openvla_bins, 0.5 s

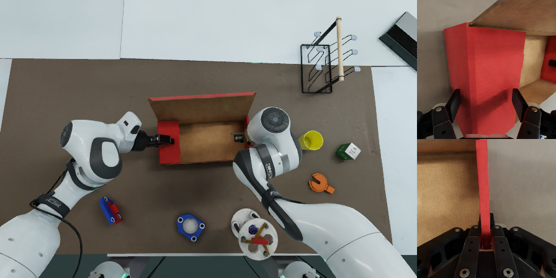R 159 7 856, -2 15 99, 100 -2 2, 10. L -166 16 812, 57 8 82, 82 -14 -55, 75. Camera 882, 2 -15 -99

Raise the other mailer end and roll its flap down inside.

128 128 128 128 128 128 1 128 128 128 128 128 128 214
